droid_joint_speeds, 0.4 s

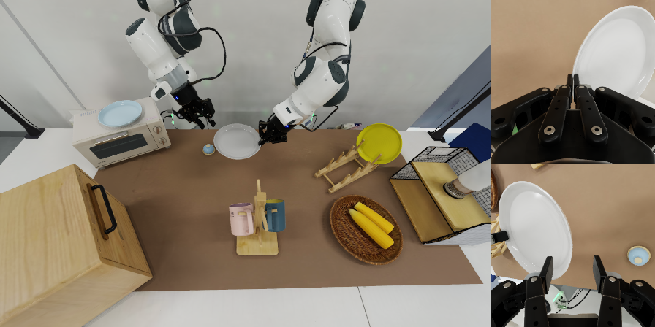R joints -8 -24 21 -128 37 116 17, 458 -153 289, 14 46 -87, -26 -84 -49, 50. L joints -13 0 -13 -111 -33 116 -3, 504 53 243, -6 -49 -87, -11 -86 49, 4. Camera 1011 -44 797, -59 5 -81, 3 100 4

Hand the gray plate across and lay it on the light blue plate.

[0.00, 0.09, 0.15, -0.07, -0.02, 0.18, 0.05, 0.66, 0.00, 0.01, 0.00, 0.01, 0.00, 0.00, -0.01, 1.00]
